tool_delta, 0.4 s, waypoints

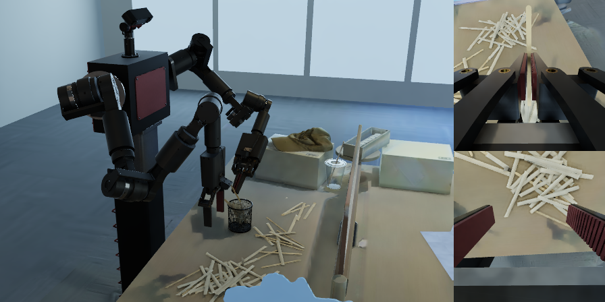R -37 704 1337, 1 100 2, -36 2 -93, 86. L 32 718 1590, -33 62 -71, -90 1 43, 5. Camera 885, 0 34 94, 100 0 0

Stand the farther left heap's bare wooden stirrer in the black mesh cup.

R500500500 L481500507500505499496
